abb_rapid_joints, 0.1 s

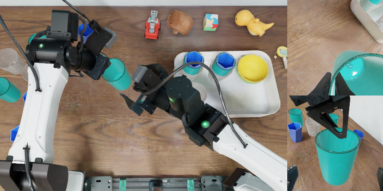R joints 46 76 53 3 -8 -12, 286 74 282, 56 75 -34, 82 -54 16, 91. L joints -5 92 92 -68 25 28, 352 154 262, 31 -44 -84, -62 -77 17, 7. Camera 35 51 906, 32 -1 -95, -1 -100 1
T_ROB_R: MoveAbsJ [46.2,75.7,52.7,3.1,-7.5,-11.7], vmax, fine, tool0;
T_ROB_R: g_MoveTo 91.5;
T_ROB_L: MoveAbsJ [-5.1,91.7,91.7,-67.9,25.0,27.5], vmax, fine, tool0;
T_ROB_L: g_MoveTo 6.7;

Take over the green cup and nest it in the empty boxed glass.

T_ROB_R: MoveAbsJ [47.4,77.2,52.7,4.4,-5.2,-10.5], vmax, fine, tool0;
T_ROB_R: g_MoveTo 92.0;
T_ROB_L: MoveAbsJ [-5.6,91.9,90.5,-67.3,24.3,27.1], vmax, fine, tool0;
T_ROB_L: g_MoveTo 0.0;
